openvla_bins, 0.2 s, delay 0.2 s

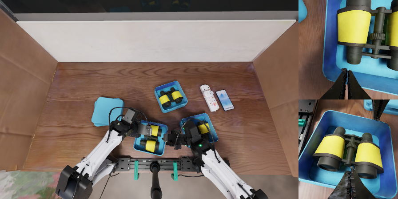R 89 229 767, -79 14 60, 1 -97 24, 0. L -46 171 796, 40 21 89, -14 98 -17, 0. Camera 898, -1 -38 -93

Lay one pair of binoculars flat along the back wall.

128 128 128 127 128 128 0 128 128 128 127 128 128 0
